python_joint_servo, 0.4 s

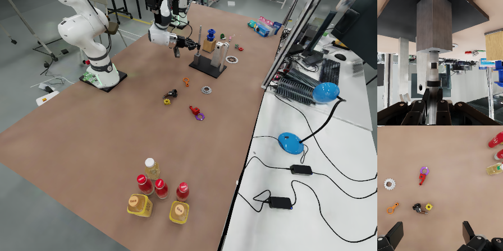R joints -2 -9 -3 -93 0 90 2, 517 -570 532, 7 -2 -100, -11 -99 1, 90. L joints -88 66 24 -63 47 90 55, 432 -25 161, 77 60 -24, -61 79 1, 14. Camera 834 -1081 767, -20 53 -83, 89 44 6
right.servo_j([-0.034, -0.154, -0.047, -1.627, -0.008, 1.568, 0.037])
right.gripper.move(0.090)
left.servo_j([-1.541, 1.143, 0.413, -1.108, 0.828, 1.570, 0.969])
left.gripper.move(0.014)

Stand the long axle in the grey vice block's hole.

left.servo_j([-1.529, 1.151, 0.401, -1.100, 0.819, 1.575, 0.957])
left.gripper.move(0.000)
